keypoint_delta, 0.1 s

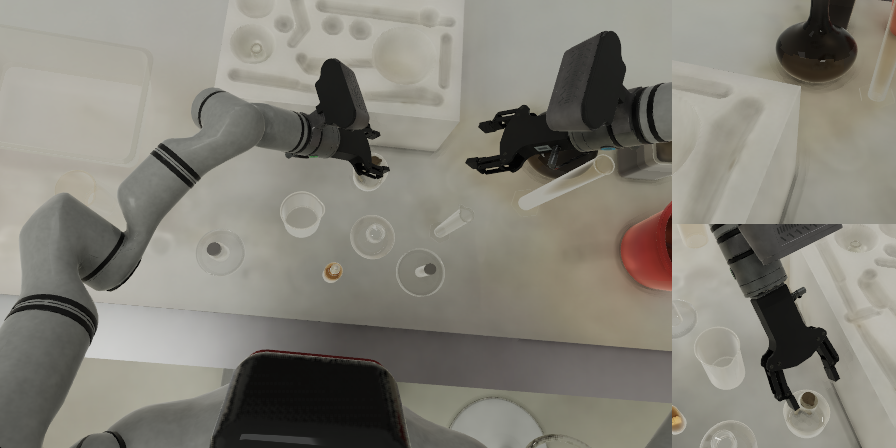R 247 561 232, -45 87 19, 38 -1 93, 53. L 116 713 276, 67 72 16, 23 0 -97, 61. Camera 854, 6 98 20, 100 -6 0

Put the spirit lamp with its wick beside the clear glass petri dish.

R500500500499500496502500504 L501505500501499495499500504
